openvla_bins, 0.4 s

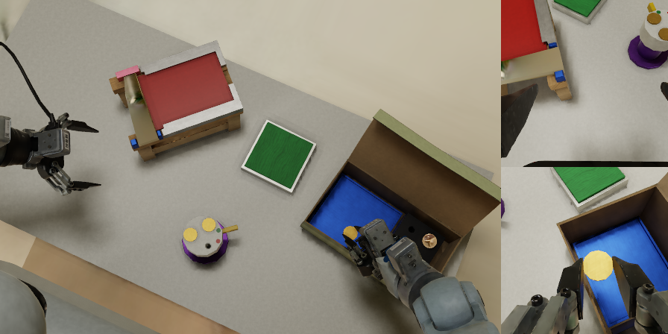R 192 126 1219, -35 -29 89, 83 -54 15, 27. L -279 -16 1185, 71 10 70, 10 97 -24, 101. Camera 1380, 0 -24 -97

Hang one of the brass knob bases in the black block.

213 124 148 129 128 132 0 128 128 128 128 128 128 255
